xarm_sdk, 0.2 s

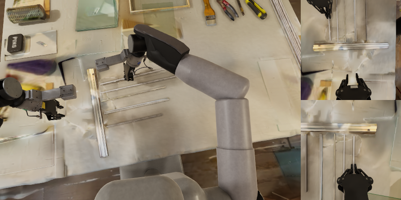R 512 39 21, -2 30 -95, 100 7 0, 5. L 384 318 73, 1 -13 -99, -100 -6 0, 30. Camera 154 -23 796, 29 -4 -96, -16 -99 -1
right.set_servo_cartesian([511.9, 38.9, 21.3, 179.9, -17.7, 94.1])
right.set_gripper_position(57)
left.set_servo_cartesian([383.6, 317.6, 72.6, -179.8, -7.6, -86.8])
left.set_gripper_position(365)

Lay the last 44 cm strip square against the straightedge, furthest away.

right.set_servo_cartesian([510.9, 44.4, 15.2, 180.0, -17.1, 94.1])
right.set_gripper_position(0)
left.set_gripper_position(378)
